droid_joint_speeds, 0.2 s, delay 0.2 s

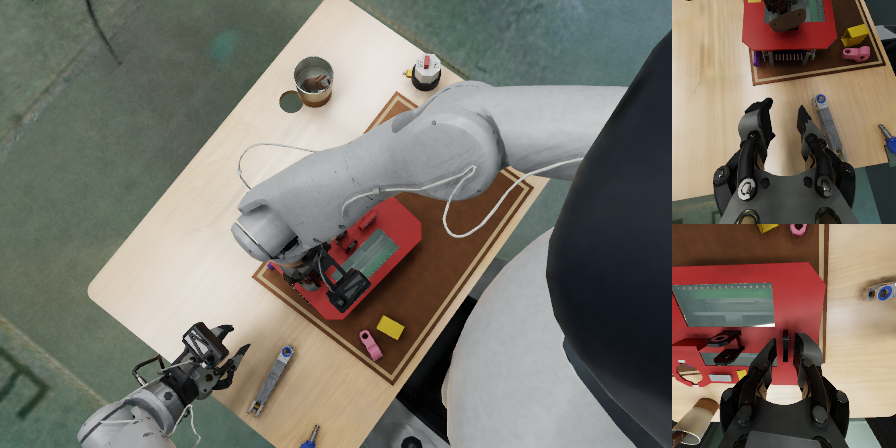R joints -16 -110 -59 -33 -98 -41 -44, 307 53 78, -32 3 -95, 13 99 -2, 23. L joints 29 -67 60 -23 52 -28 74, 346 232 97, -11 -81 -57, -99 14 0, 30. Camera 224 105 1109, 10 -14 -98, -80 -60 0

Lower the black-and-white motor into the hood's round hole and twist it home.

[0.47, 0.31, 0.07, -0.71, -0.02, 0.07, 0.10, 0.47, 0.00, 0.00, 0.00, 0.00, 0.00, 0.00, 0.00, 0.75]
